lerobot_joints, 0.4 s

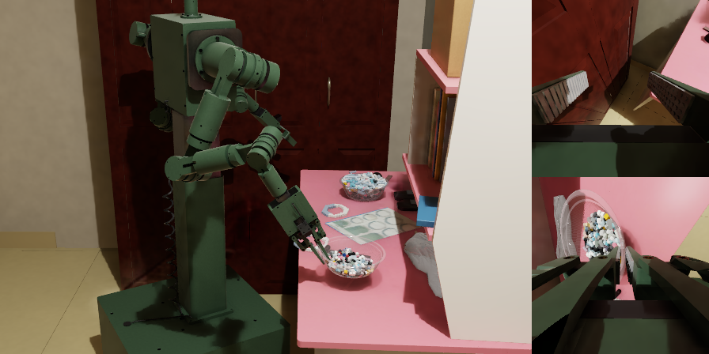R joints 68 -98 155 127 39 -86 -130, 125 -687 89, 51 -13 -85, -82 22 -52, 8. L joints -75 -113 129 -109 51 70 -27, 568 240 103, 71 4 -70, 1 -100 -4, 85. Torso joints 221. Base. Head -49 46. Camera -736 -1942 869, 45 82 -34, 88 -48 0
{"right_j1.pos": 68.0, "right_j2.pos": -97.6, "right_j3.pos": 154.8, "right_j4.pos": 126.9, "right_j5.pos": 38.9, "right_j6.pos": -85.9, "right_j7.pos": -130.2, "right_grip.pos": 9, "left_j1.pos": -75.4, "left_j2.pos": -113.4, "left_j3.pos": 129.4, "left_j4.pos": -108.9, "left_j5.pos": 51.0, "left_j6.pos": 69.5, "left_j7.pos": -26.8, "left_grip.pos": 100, "t1.pos": 221.1, "forward.pos": 0.0, "left.pos": 0.0, "turn_left.pos": 0.0, "pan.pos": -49.2, "tilt.pos": 45.8}

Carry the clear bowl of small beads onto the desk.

{"right_j1.pos": 64.4, "right_j2.pos": -98.9, "right_j3.pos": 153.4, "right_j4.pos": 120.5, "right_j5.pos": 40.1, "right_j6.pos": -76.9, "right_j7.pos": -132.6, "right_grip.pos": 1, "left_j1.pos": -75.4, "left_j2.pos": -113.4, "left_j3.pos": 129.4, "left_j4.pos": -108.9, "left_j5.pos": 51.0, "left_j6.pos": 69.5, "left_j7.pos": -26.8, "left_grip.pos": 100, "t1.pos": 221.1, "forward.pos": 0.0, "left.pos": 0.0, "turn_left.pos": -0.1, "pan.pos": -49.2, "tilt.pos": 45.8}
